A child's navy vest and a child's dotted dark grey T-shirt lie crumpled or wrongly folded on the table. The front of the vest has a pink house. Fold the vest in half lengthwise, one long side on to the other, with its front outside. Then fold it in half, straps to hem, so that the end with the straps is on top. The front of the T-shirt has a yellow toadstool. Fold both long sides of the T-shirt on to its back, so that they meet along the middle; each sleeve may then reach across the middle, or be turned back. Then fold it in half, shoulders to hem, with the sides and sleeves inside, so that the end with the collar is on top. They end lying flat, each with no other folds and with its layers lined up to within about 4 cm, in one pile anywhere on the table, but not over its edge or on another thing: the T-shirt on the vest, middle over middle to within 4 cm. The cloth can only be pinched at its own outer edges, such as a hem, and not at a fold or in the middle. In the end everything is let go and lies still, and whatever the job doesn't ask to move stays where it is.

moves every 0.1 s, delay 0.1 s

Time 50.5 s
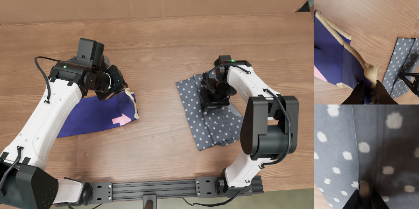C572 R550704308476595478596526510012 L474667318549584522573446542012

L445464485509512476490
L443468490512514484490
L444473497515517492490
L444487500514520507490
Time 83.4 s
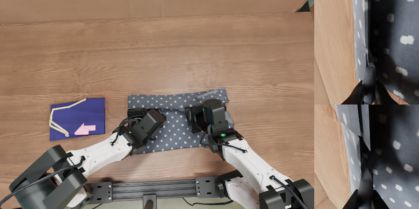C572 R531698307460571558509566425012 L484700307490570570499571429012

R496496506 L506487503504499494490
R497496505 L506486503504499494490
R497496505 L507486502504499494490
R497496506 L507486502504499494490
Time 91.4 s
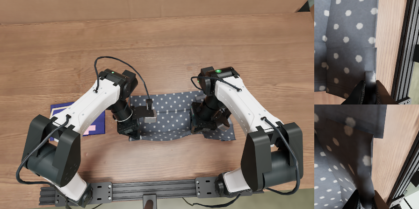C572 R534686284470587460509461408012 L487685279535579449513442420012

R500474538518499502490 L501477540516501496490
R500483537514499501490 L498486538514501498490
R500490538510499500490 L496493537512501499490
R501500536503499500490 L496502534508501500490
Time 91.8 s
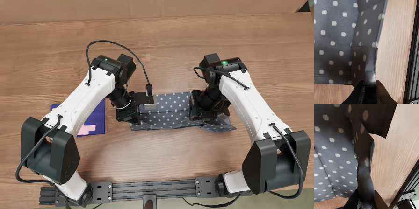C572 R532678294467591474510476403012 L487679291537584461511454412012

R502511534497499499490 L496510532505502500490
R503520527490499498490 L497517527501502499490
R503523521486499498490 L498520523499501498490
R503525516485499498490 L499522518498501497490
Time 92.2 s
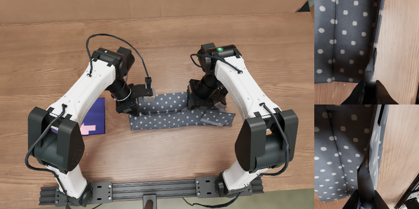C572 R531682303468590469509471405012 L486683298535585462512455411012

R503526514485499499490 L500522515497501497490
R503525510488499499490 L502521512498501496490
R504525508490499500490 L503521510499501495490
R504516505494499500490 L503512508500500495490
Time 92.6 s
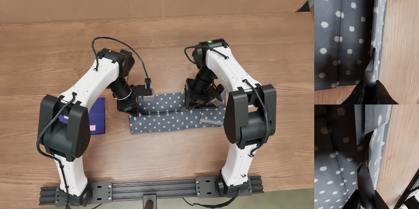C572 R531691306471584454508455411012 L485691300534584457512451414012

R504508505497499501490 L502505504499500496490
R503502505 L502502503499500496490
R503501505 L502502503499500496490
R503501505 L502502504500500496490
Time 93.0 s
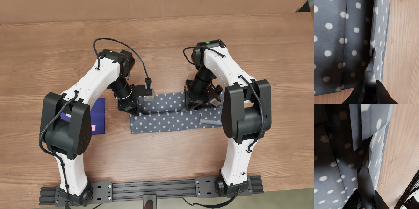C572 R532693306471582451509452413012 L485693301534583457511451414012

R503502505 L502502504500500496490
R502502504 L502501503500500497490
R501502502 L502500503
L502499502
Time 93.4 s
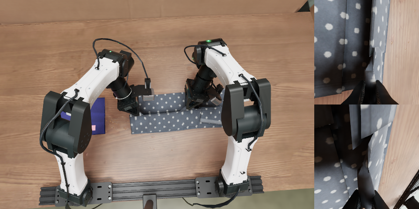C572 R532694307471582451509451413012 L485693301536582456510450414012

L501499503
L501498503
L500499503
L500499502
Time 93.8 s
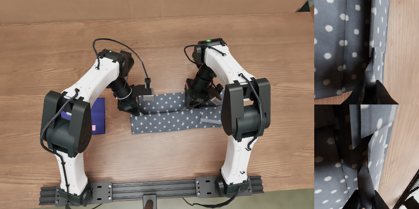C572 R532694307471582451510451413012 L486693301537582456509449414012

hold
hold
R500500499500500500521 L500500501500500500521
R500500500500500500521 L500500500500500500521
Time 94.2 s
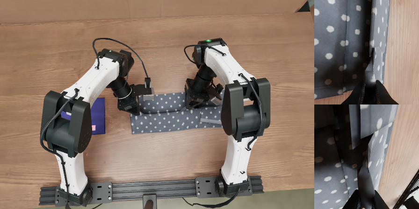C572 R532694307471582451510451413014 L486693302537582456509450414013

R500500500500500500516 L500500500500500500516
hold
hold
hold
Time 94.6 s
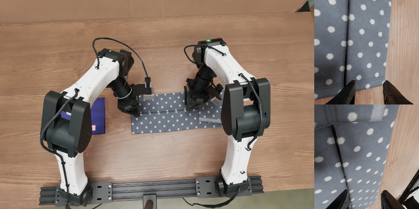C572 R532694307471582451510451413031 L486693302537582456509450414031

R501497501500500500508 L498497501500500500509
R502493503500500500508 L497494503500500500509
R505480501508498502500 L491482510500497502500
R507469498515496505500 L486472512499495504500
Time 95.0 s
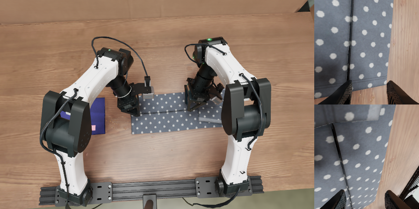C572 R533692307470582450509451413039 L485692303538582457510451414039

R517468503519486506500 L486479509499486513500
R525472510521477506500 L488490503499478521500
R538490517522465505500 L490501492498467531500
R549502522525455504500 L491504485499458536500
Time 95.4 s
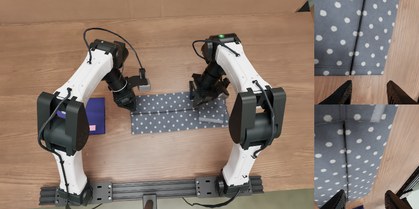C572 R538685309469586460523466409039 L482687307535585461527451417039

R557505524529448502500 L492506478501450537500
R561505524532444501500 L491508478503445536500
R560506519530441497500 L488509479505440533500
R558507512527440493500 L487510480508438530500
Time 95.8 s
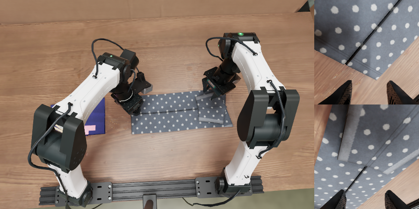C572 R554689319479595475562494422039 L482691302520595475572468439039

R554513509524440489500 L486510480511436526500
R551518507520442487500 L486509482514435523500
R534510500512458489500 L486504487511451517500
R518501495505473492500 L485500493507468512500
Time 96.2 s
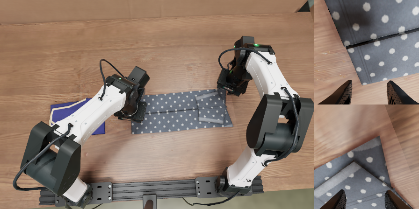C572 R570696324493600495593505464039 L482695296508599491599491486039

R507493496503485495500 L487498499505482508500
R503491500504492496500 L489498499504490506500
R502491500504495497500 L491497498504495505500
R502491500504497497500 L492497497504497504500
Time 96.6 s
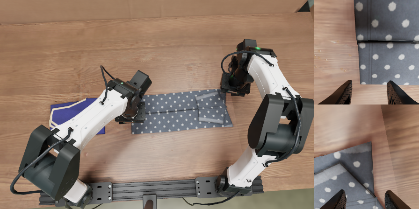C572 R573697324497600495598502479039 L481696296503600495600498506039

R502492499503498498500 L494497497503498503500
R501497499 L496498499
L498500499
hold
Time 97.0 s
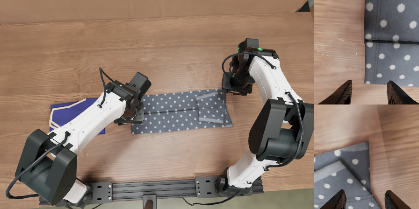C572 R574695324499600499598501482039 L479695296500600498600500508039

hold
hold
hold
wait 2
R500515503508499498486 L501514499508501500485
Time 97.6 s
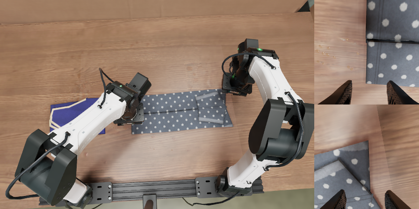C572 R574695323499600498598501482039 L479695295499600498600501508039

R500529506517498496486 L502529498517501501485
R500528498512498497493 L497530494513500503493
R498520493504498498500 L492524494507499505500
R498511498 L492514500504498504500
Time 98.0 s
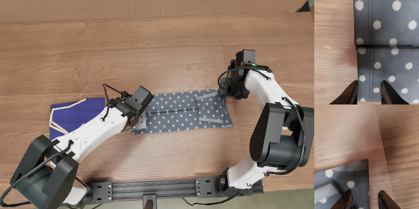C572 R575704325502599514598501482026 L481703295501599512600498505026

R499506500 L495508501502498503500
R498503500 L497505501
R498502500 L498503501
R498501500 L498503500
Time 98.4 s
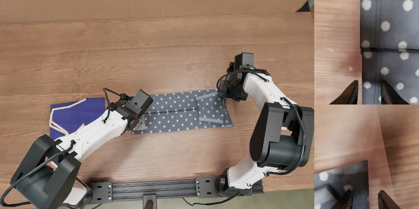C572 R575706325502599515598501482026 L479705295499599515600500506026

R498501500 L498503500
R498501500 L498503500
L499503500
L499503500
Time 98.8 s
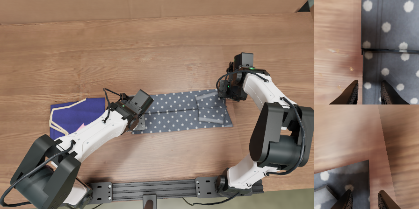C572 R574706325502599515599500483026 L479705295499599516600500507026

L499503499
L499503499
L500503499
L500503499
hold
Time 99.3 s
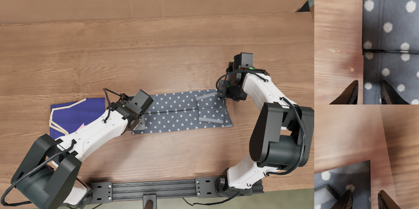C572 R574706325502599515599500484026 L479706295498599515600501507026

hold
hold
R500501500500500500474 L500501500499500500474
R500501500500500500474 L500501500499500500474
R500501500500500500489 L501502500499500499489
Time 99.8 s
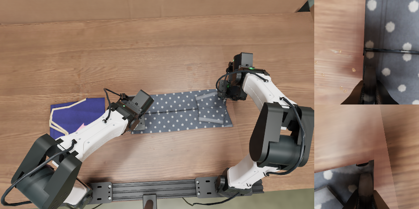C572 R574706325502599515599500484012 L479706295497599516600502507012

R500501500500500500489 L502501499499500499489
R500501500500500500489 L501501499499500499489
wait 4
R496482499501500493490 L500482500499500503490
R493464499502499486490 L498462500499500506490
R488445501505500482490 L497445504501500507490
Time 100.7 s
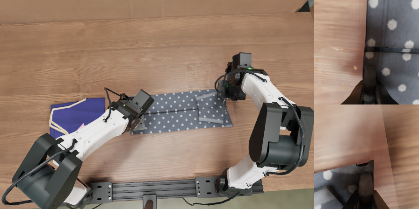C572 R573705324506599514599496486012 L478704293494599512600505507012

R489432508509502480490 L499433512507500506490
R484424514512504482490 L487427513509500505490
R478424513512505486490 L477422513511500503490
R468431511512505491490 L463427512511500502490
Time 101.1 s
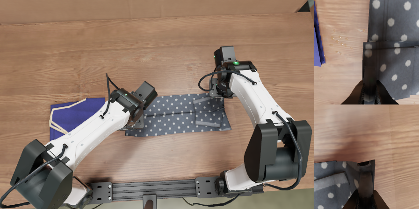C572 R565689321522597514597479493012 L475689291484599505599515506012

R460436510512506496490 L451433512511501501490
R449450509512506502490 L439449508509502501490
R441462508511506507490 L432460506509504501490
R435477505508506510490 L425472502507505504490
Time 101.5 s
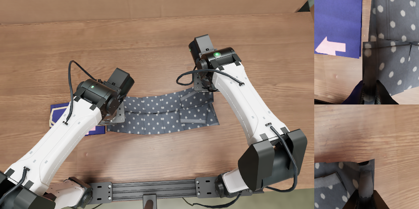C572 R549672322525594521597475494012 L459673293484598508598515511012

R430487503505506512490 L421482494504506506490
R427495501503507513490 L420491491501507510490
R425497500502507513490 L420493490501508512490
R428501500502507511490 L424497492502509512490
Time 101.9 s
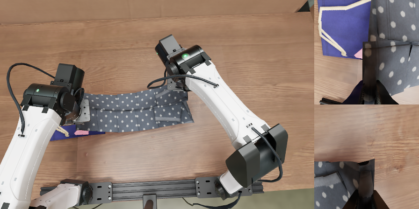C572 R525669322516595525599485495012 L434669292482598510598516515012

R431506500502507510490 L425500491501509512490
R443523500500508505490 L437511490500509509490
R453536502498509502490 L447521490500509507490
R468547504497509499490 L463530490499509503490
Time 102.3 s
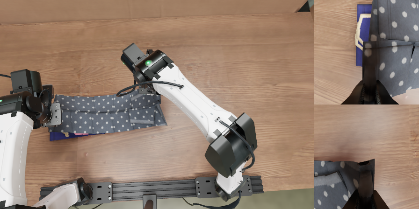C572 R503675320511596525599490494012 L411674291476596512596522515012

R478550505497508498490 L474536491499508499490
R490545505497507499490 L486540493499507495490
R497543504496507499490 L494541494499506493490
R503544501494506499490 L499540495500505491490
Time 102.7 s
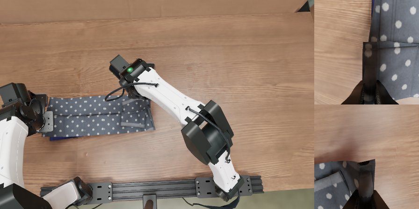C572 R495691321514597521599488491012 L401688289478597512597521512012

R506548499493505499490 L500539497501504491490
R505534497494504499490 L501524497501503494490
R506519498495504500490 L503509497501503496490
R504506500497504501490 L502498500502502499490
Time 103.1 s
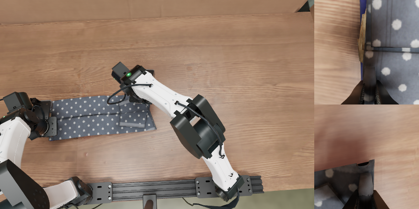C572 R495704320516597516598486490012 L401701288486598511599513510012

R503503501498504501490 L500496501
R503503501499504501490 L500496500
R503503501499504500490 L499496500
R503503501499503500490 L499496500
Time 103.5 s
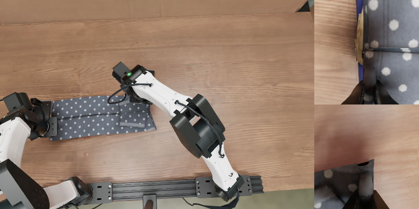C572 R495704320515598515598486489012 L401701288487598512599512509012

R502503501 L499496500
R501502501 L499496500
L499496500
L499497500
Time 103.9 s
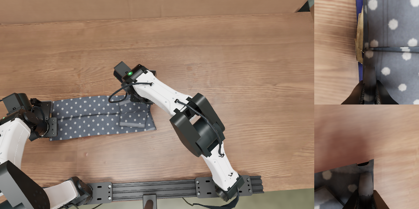C572 R496705320516598514598486487012 L401700288487598513599512508012

R499498501
R499498501
R499498501
R499498501
R499498501
R499498502
R499498502
R499498502501500501521 L501500500500500500521
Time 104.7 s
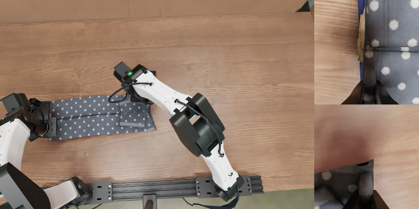C572 R496705321516598514598486487012 L401700288487598514599512509012

R499499501500500500521 L500500500500500500521
R500499500500500500516 L500500500500500500516
hold
hold
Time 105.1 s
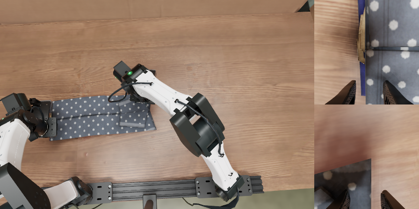C572 R495705321515598514598486487031 L401700288487598514599512509031

hold
R500496498500500500508 L501496499500500500508
R500493498500500500508 L502493499500500500508
R500476495499499501500 L508478497
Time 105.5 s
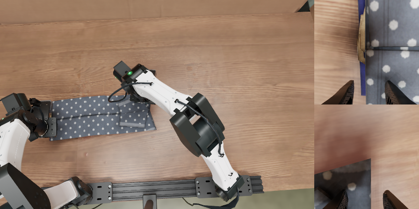C572 R495705321516598514598486487037 L401699288487598514599512509037

R499460492 L514464496
R508452488499494507500 L528462503503498502500
R518447485499489511500 L539466513506496505500
R538452475498483514500 L554479512505492505500
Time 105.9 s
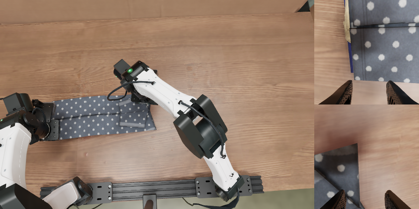C572 R498697317516598509598485489039 L410692284489599512599510505038

R552464469497478515500 L561488510505488505500
R557476463498474515500 L565493507506485505500
R557481461500471515500 L566497503507482505500
R555483459504469515500 L566498502508481505500
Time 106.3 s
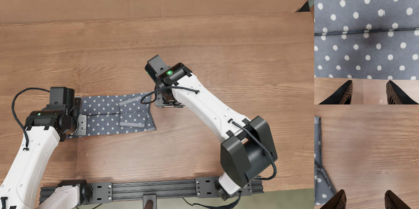C572 R517686309500600509600500503039 L434688288487598516599513504038

R554484460508468514500 L565498503510480505500
R552484461513466512500 L566497508512480503500
R551485462517465511500 L568493513516481502500
R548487464520465508500 L570492515518482500500
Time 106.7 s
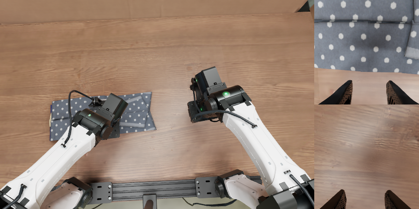C572 R540680297485597516596511524039 L458689287482596520598517511038

R545488465522465505500 L572492514518484498500
R538490467523466501500 L569497515519485496500
R533490471524467499500 L567501515519487494500
R514494483518471499500 L559510514518489494500
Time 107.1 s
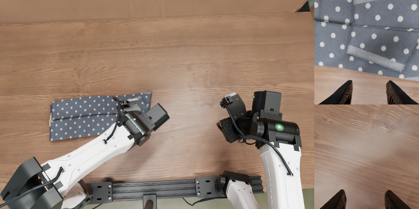C572 R561675287476592532590508543039 L482690289481593531597512521038

R498498494513476500500 L554516513517491493500
R488501498508482501500 L533510511513492496500
R489502497504489502500 L516502509509494499500
R490503497502493502500 L508495510508495499500
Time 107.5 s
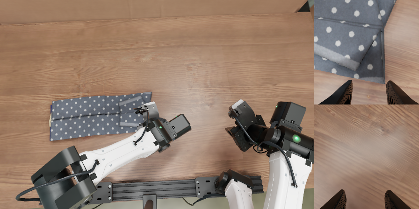C572 R565673285472588538581500559039 L496696290484590541596504528038

R491503497502495503500 L508494510507497500500
R493503497501497502500 L508495508506498500500
R496501498 L508495508505499500500
R498500499 L505497506504499501500
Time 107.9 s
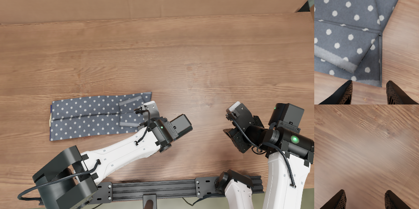C572 R563674284469587538578501563039 L497695291484589544595502531038

L502499504
hold
hold
hold
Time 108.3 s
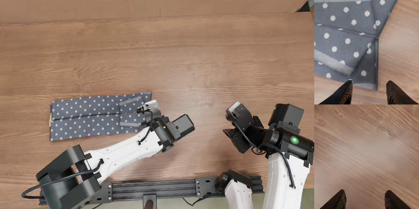C572 R563674284468587538577500563039 L498695293483587546595502531038

hold
hold
hold
L501515507499501500486
L501530514499501499486
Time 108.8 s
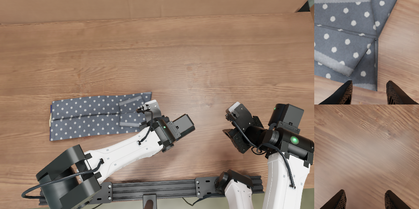C572 R563674284468587538577501563039 L499695293483587547595501531035

L497534511498501501493
L488531503496501505500
L486524496496502505500
L488518495496501504500
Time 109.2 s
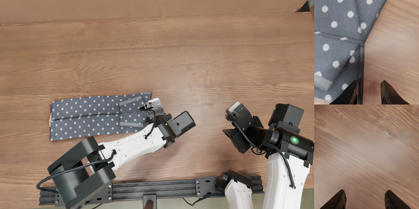C572 R563674284468587538577501563039 L502702298486586548595498531026

L487513495496501504500
L488511495496501503500
L488510496497501503500
L488510496497501503500
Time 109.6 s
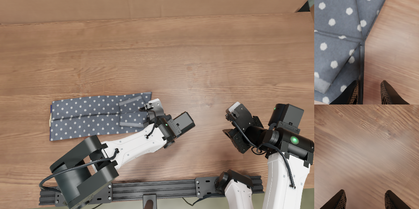C572 R563674284468587538578501563039 L502703298486586548595499531026

L488510495496501503500
L491507496497500502500
L495504497
L498502498
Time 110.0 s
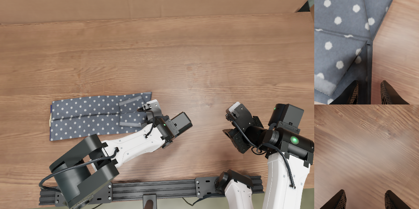C572 R563674284468587538578501563039 L499705297484587547595501531026

hold
hold
hold
hold
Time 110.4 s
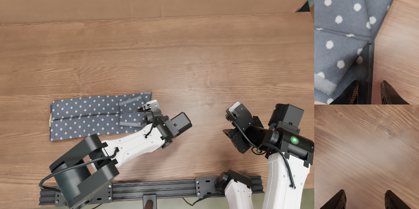C572 R563674284469587538578501563039 L499706297484587546595502531026

hold
hold
L499501499500500500474
L499501499500500500474
L501500498499501500489
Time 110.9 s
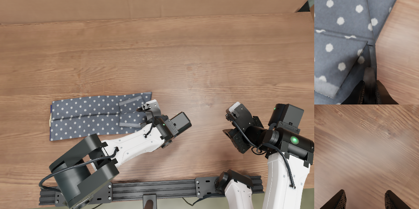C572 R563674284469587538578501563039 L498706297483587546595502531012

L501501498499501500489
L502501498499501499489
L501500498
hold
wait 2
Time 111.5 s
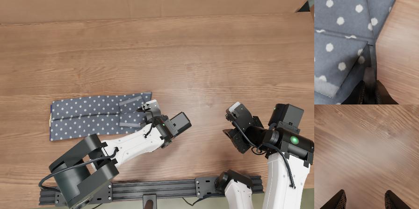C572 R563674284469587538578501563039 L498706297483587547595502531012

L493476498500500483490
L484451498500500466490
L476431498500501456490
L478421502503502453490
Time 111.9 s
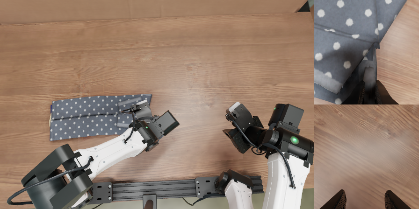C572 R563674284469587538578501563039 L493698295502589546593481532012

L473429497502505459490
L469436494501507465490
L464441492500508470490
L461444491501510474490
